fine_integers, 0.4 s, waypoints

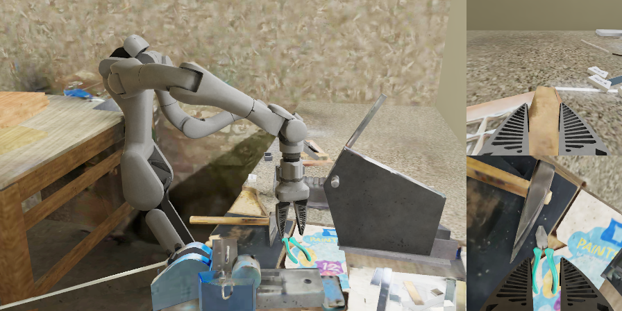R 573 -354 41, 4 -9 -100, 94 35 1, 55. L 689 396 37, 80 -2 -60, -3 -100 0, 59. Camera 533 -1766 812, -10 93 -34, 99 10 0
57350,-35375,4140,17416,25108,-737,5478,68910,39550,3744,27988,-463,14025,5884

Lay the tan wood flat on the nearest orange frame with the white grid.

57074,-35254,1726,17702,25534,-274,5566,68903,39490,3586,27988,-461,14030,1788
